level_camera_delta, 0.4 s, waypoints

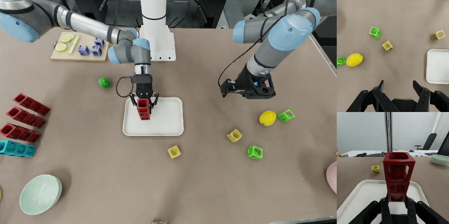R -82 629 282, 4 57 -82, -100 0 -5, 45. L 308 518 319, 0 100 0, -100 0 -4, 88. Camera 700, 4 91 41, 100 -5 0

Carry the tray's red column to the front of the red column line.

R474457505501500500459 L500500500
